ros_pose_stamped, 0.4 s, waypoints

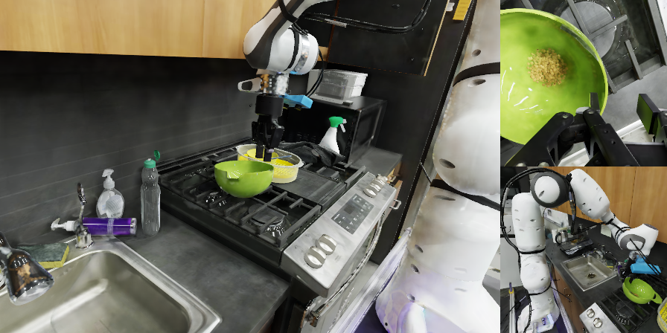R 465 -128 228, -12 16 -98, -89 42 18, 44. Camera 17 528 522, 55 -74 -38, -77 -63 11
pose: {position: {x: 0.4652, y: -0.1276, z: 0.2280}, orientation: {x: 0.530, y: -0.842, z: -0.101, w: 0.010}}
gripper: {position: 0.0437}

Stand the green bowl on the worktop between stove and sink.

pose: {position: {x: 0.4681, y: -0.1114, z: 0.1651}, orientation: {x: 0.513, y: -0.853, z: -0.096, w: 0.008}}
